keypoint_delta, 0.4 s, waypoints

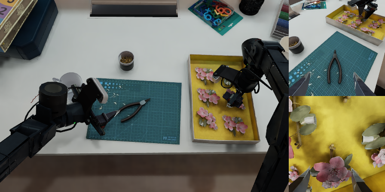R 319 823 384, -6 99 -9, 65 11 75, 59. L -88 704 313, 74 48 47, 54 -1 -84, 63. Camera 851, 1 90 43, 100 -2 0

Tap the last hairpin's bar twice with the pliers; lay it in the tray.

R500503502490497487510501510 L500500500502500496497500504
